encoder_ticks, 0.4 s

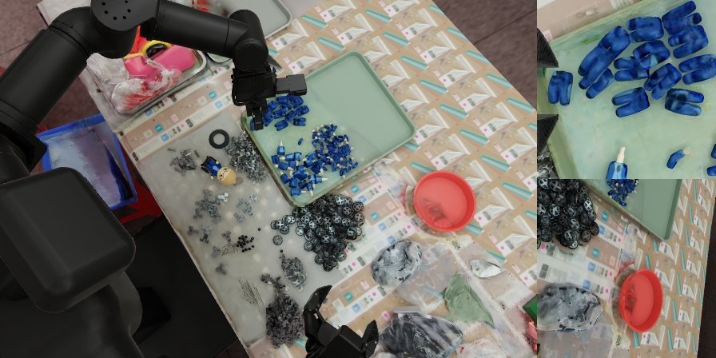R joints 25 -13 -30 -154 -3 72 41, 372 -331 223, 77 21 -60, 27 -96 0, 108. L joints 91 154 68 -65 122 64 27, 483 193 69, 2 3 -100, -44 -90 -4, 42. Camera 245 -191 1117, 15 20 -97, 81 -59 0
2335,1902,1702,290,2012,2868,2515,108,3089,3795,2827,1312,3435,2778,2352,42

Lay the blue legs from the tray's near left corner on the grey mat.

2335,1902,1702,290,2012,2868,2515,108,3092,3801,2828,1338,3399,2788,2288,53
